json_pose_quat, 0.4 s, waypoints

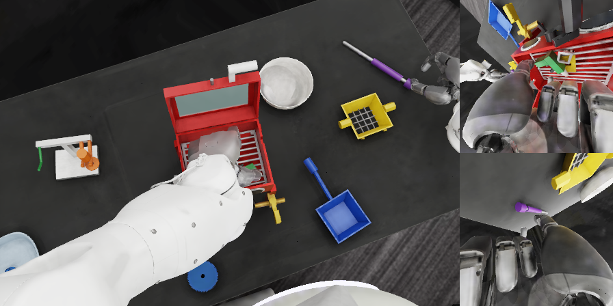R 513 -516 59, 52 22 -82, -46 89 -5, 30, tips -51 -75 198, -46 -110 198, -24 -75 100, -4 -78 94, 14 -85 84. L 446 -62 153, -8 -30 -95, 98 15 -13, 52, tips -52 67 200, -51 129 200, -22 76 100, -2 78 94, 15 87 84. Camera 225 53 964, 29 -11 -95, -37 -93 0
{"right": {"position": [0.513, -0.516, 0.059], "rotation": [0.292, -0.231, 0.927, 0.048], "gripper": 0.030, "thumb": [-0.051, -0.075, 0.198], "index": [-0.046, -0.110, 0.198], "middle": [-0.024, -0.075, 0.100], "ring": [-0.004, -0.078, 0.094], "little": [0.014, -0.085, 0.084]}, "left": {"position": [0.446, -0.062, 0.153], "rotation": [0.067, 0.635, 0.756, -0.145], "gripper": 0.052, "thumb": [-0.052, 0.067, 0.200], "index": [-0.051, 0.129, 0.200], "middle": [-0.022, 0.076, 0.100], "ring": [-0.002, 0.078, 0.094], "little": [0.015, 0.087, 0.084]}}

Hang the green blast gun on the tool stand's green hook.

{"right": {"rotation": [0.293, -0.231, 0.927, 0.047], "gripper": 0.032, "thumb": [-0.051, -0.076, 0.198], "index": [-0.046, -0.109, 0.197]}, "left": {"position": [0.446, -0.062, 0.139], "rotation": [0.067, 0.635, 0.756, -0.144], "gripper": 0.055, "thumb": [-0.052, 0.068, 0.200]}}
